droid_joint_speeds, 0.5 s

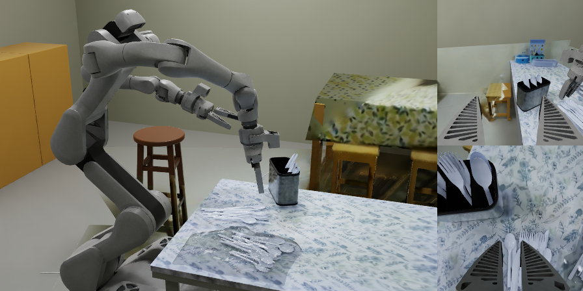R joints 53 -15 -127 -78 155 -40 -38, 544 -21 92, 16 6 -98, 36 -93 0, 37. L joints 127 -3 -8 -164 -5 16 -6, 350 250 241, 95 -2 -32, -2 -100 1, 119. Camera 980 -1667 873, -32 88 -34, 94 34 0

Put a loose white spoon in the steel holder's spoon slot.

[-0.21, 0.19, 0.08, 0.53, -0.01, -0.35, 0.01, 0.68, 0.00, 0.00, 0.00, 0.00, 0.00, 0.00, 0.00, 0.01]
